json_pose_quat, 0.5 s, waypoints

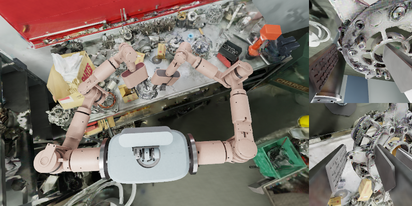R 429 -66 252, -5 33 -94, -6 94 33, 37. L 416 38 254, -31 -19 -93, 55 -84 -1, 62. Camera -29 -20 1253, 34 -2 -94, -6 -100 0
{"right": {"position": [0.429, -0.066, 0.252], "rotation": [0.017, 0.036, -0.985, -0.169], "gripper": 0.037}, "left": {"position": [0.416, 0.038, 0.254], "rotation": [0.046, 0.942, 0.281, -0.178], "gripper": 0.062}}

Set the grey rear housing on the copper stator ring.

{"right": {"rotation": [0.018, 0.032, -0.985, -0.169], "gripper": 0.000}, "left": {"position": [0.415, 0.037, 0.248], "rotation": [0.045, 0.939, 0.290, -0.177], "gripper": 0.010}}
